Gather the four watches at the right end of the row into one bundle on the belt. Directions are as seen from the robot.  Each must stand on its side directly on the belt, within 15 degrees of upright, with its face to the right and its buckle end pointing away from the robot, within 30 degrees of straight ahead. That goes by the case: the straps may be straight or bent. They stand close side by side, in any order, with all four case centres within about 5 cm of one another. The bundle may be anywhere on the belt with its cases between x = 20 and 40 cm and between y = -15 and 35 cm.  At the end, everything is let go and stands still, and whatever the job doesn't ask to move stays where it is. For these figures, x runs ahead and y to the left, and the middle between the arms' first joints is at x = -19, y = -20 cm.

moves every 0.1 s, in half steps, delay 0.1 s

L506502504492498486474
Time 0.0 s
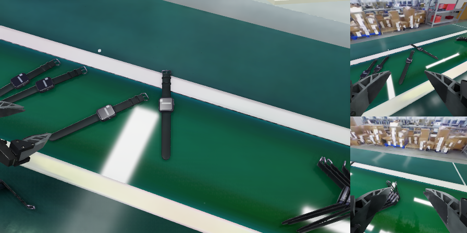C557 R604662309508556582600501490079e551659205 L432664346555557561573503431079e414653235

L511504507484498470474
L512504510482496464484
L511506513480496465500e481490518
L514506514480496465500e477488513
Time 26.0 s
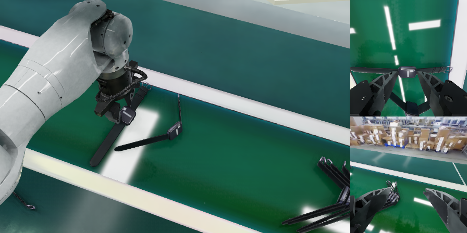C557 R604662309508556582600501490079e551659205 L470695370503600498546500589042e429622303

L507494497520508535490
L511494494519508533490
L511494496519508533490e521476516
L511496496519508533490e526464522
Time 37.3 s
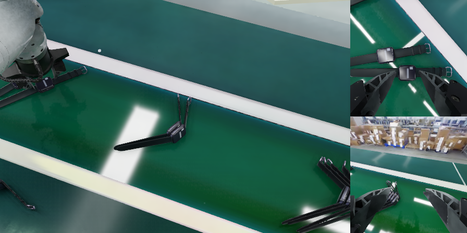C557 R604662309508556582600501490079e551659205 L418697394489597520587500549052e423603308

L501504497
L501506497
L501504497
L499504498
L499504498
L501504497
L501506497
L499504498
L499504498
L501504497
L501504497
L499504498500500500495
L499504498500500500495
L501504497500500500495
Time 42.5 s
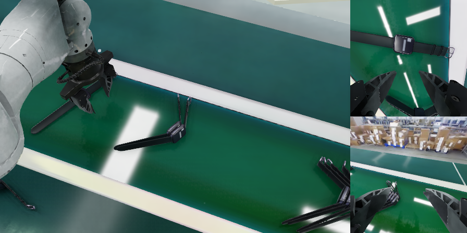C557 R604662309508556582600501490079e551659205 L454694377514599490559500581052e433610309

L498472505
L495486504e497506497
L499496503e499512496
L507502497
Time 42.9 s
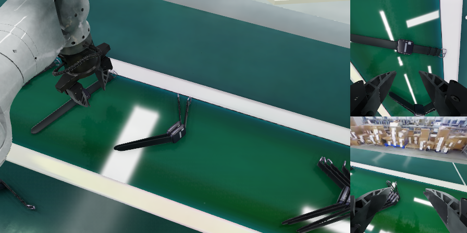C557 R604662309508556582600501490079e551659205 L453690378512599491559501581052e430609309

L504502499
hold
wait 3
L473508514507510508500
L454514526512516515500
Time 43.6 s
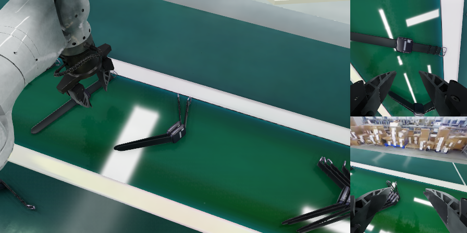C557 R604662309508556582600501490079e551659205 L453690378511599491560500580052e430610309

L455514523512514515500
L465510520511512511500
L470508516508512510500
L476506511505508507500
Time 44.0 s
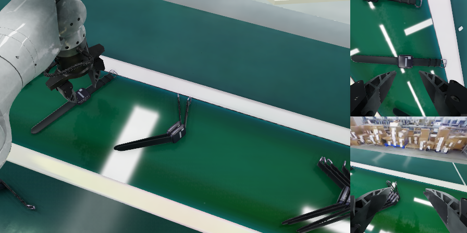C557 R604662309508556582600501490079e551659205 L445693382502600498568500573052e429610308

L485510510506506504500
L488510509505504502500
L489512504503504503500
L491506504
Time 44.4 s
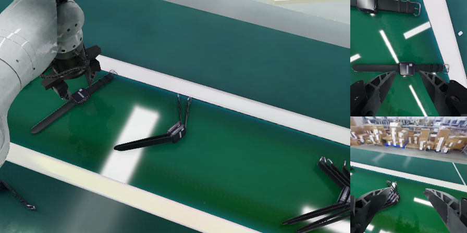C557 R604662309508556582600501490079e551659205 L442695384499600502571500570052e429610308

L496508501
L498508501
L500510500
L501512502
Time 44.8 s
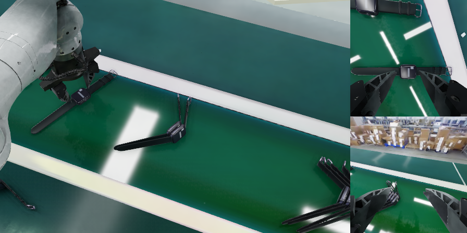C557 R604662309508556582600501490079e551659205 L441696385498600502571500570052e429610308

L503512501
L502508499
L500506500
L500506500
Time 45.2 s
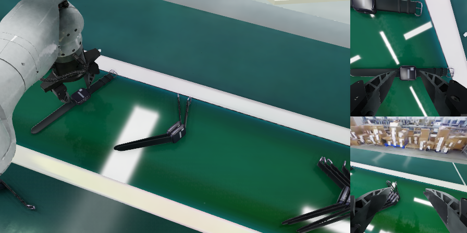C557 R604662309508556582600501490079e551659205 L441697385498600502572500570052e431611308

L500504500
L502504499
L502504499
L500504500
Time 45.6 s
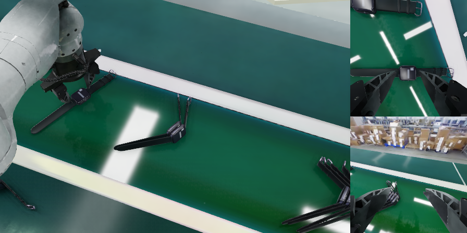C557 R604662309508556582600501490079e551659205 L441697385498600502572500570052e431611309

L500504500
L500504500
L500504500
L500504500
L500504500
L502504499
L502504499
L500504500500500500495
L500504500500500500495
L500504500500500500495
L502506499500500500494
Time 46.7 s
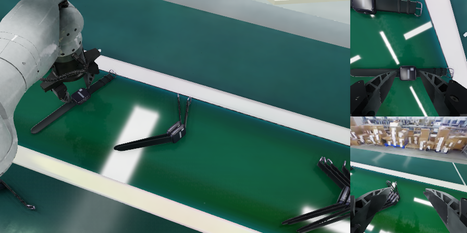C557 R604662309508556582600501490079e551659205 L441697385498600502572500570050e431611309

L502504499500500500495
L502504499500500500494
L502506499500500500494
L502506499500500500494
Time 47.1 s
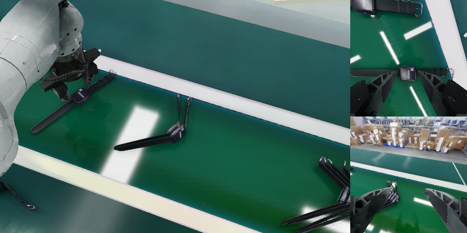C557 R604662309508556582600501490079e551659205 L440697385498600502571500570046e432611309

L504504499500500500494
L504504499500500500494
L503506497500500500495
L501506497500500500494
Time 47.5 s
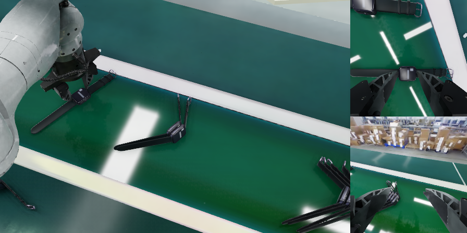C557 R604662309508556582600501490079e551659205 L441697385498600502571500570042e432611309

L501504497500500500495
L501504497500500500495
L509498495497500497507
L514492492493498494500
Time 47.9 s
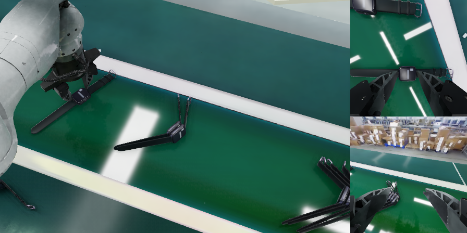C557 R604662309508556582600501490079e551659205 L441697385498600502571500570042e432611309

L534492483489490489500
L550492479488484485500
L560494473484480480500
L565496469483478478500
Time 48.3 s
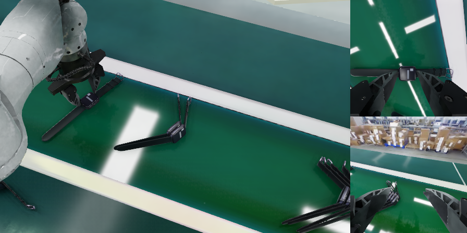C557 R604662309508556582600501490079e551659205 L448697381506600494566500575042e435611309

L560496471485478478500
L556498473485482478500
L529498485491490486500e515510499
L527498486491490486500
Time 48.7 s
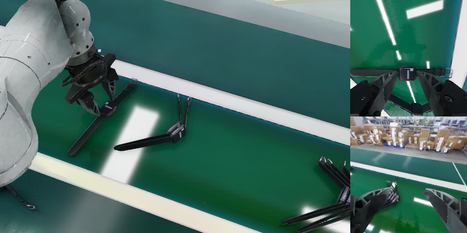C557 R604662309508556582600501490079e551659205 L459697375521597485555501584042e437613309

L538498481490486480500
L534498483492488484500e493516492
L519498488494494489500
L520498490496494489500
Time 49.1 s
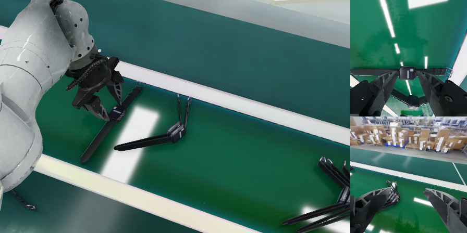C557 R604662309508556582600501490079e551659205 L464697372532593482549500587042e437615308

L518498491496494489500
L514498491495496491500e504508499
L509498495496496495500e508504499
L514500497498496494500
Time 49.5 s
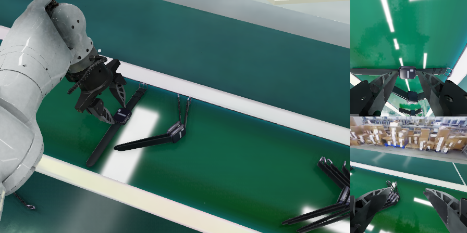C557 R604662309508556582600501490079e551659205 L467697370538590480546500589042e438616308

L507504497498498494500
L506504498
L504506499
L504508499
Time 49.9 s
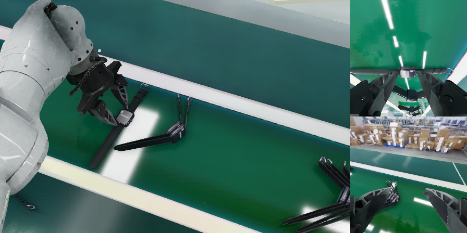C557 R604662309508556582600501490079e551659205 L468697369540589479545500589042e439616308

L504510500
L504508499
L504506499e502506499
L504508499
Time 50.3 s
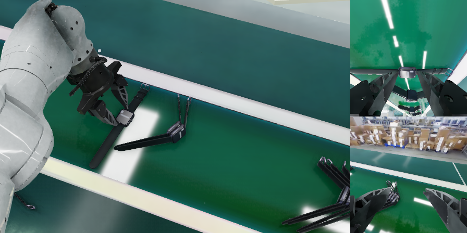C557 R604662309508556582600501490079e551659205 L468697370540589479545500589042e441615309

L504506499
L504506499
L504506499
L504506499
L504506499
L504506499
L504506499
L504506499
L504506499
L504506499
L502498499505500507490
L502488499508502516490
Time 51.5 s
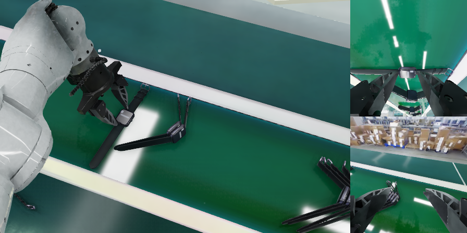C557 R604662309508556582600501490079e551659205 L468697370540590480545500589042e439616308

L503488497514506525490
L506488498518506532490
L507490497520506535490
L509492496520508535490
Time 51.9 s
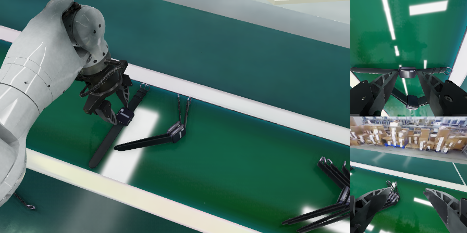C557 R604662309508556582600501490079e551659205 L468696369521597488546501589041e430622304

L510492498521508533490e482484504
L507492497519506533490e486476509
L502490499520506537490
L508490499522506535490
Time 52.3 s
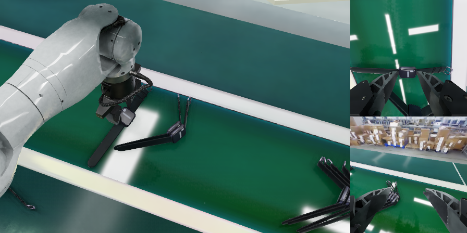C557 R604662309508556582600501490079e551659205 L469695369496600501548501588041e428620304

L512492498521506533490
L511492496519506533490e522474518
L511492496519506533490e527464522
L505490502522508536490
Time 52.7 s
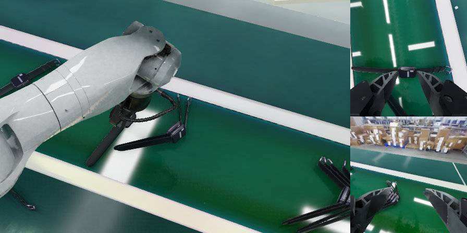C557 R604662309508556582600501490079e551659205 L470694368473595516550500586041e431618306

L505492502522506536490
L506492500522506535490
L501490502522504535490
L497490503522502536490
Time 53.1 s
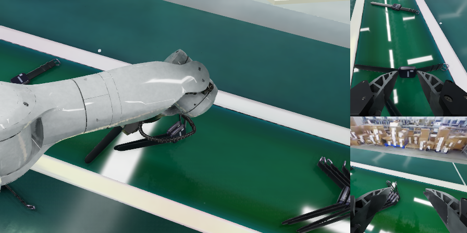C557 R604662309508556582600501490079e551659205 L472693367452582530553500585041e441611310

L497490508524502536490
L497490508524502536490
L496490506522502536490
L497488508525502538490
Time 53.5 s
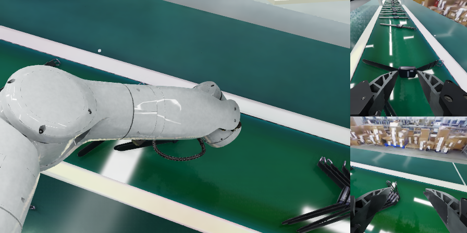C557 R604662309508556582600501490079e551659205 L472693367434563541554501584042e458605311

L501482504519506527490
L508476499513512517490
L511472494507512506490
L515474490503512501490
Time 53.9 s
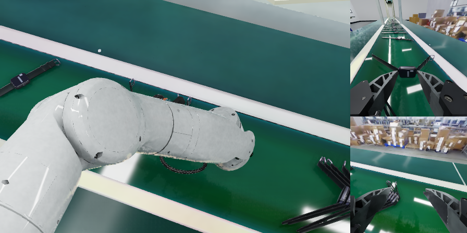C557 R604662309508556582600501490079e551659205 L473690367428547551558500581042e471603308

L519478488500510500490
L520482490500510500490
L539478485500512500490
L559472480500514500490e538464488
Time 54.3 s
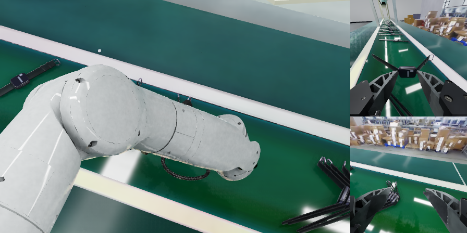C557 R604662309508556582600501490079e551659205 L477687364432547557564500577042e472598308

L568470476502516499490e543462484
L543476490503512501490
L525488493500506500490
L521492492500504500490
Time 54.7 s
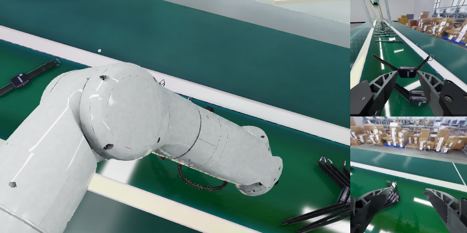C557 R604662309508556582600501490079e551659205 L488682360437547562571500571042e479593306

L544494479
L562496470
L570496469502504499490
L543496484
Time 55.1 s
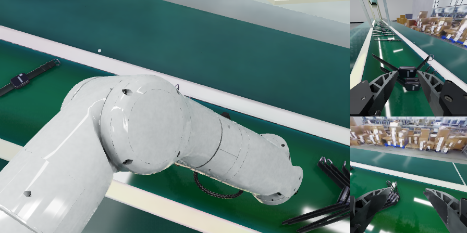C557 R604662309508556582600501490079e551659205 L499682355439547564572500569042e486593302

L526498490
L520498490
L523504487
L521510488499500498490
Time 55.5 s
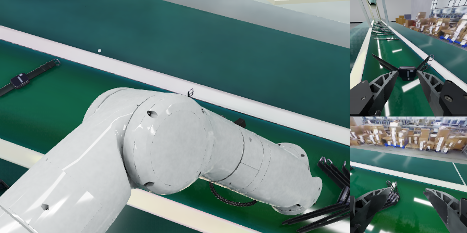C557 R604662309508556582600501490079e551659205 L504682353439546565573500568042e490594298

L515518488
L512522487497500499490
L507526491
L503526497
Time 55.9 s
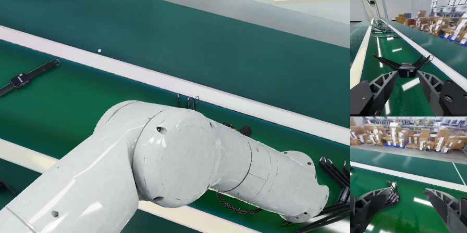C557 R604662309508556582600501490079e551659205 L506686350440548564573500569042e492598296

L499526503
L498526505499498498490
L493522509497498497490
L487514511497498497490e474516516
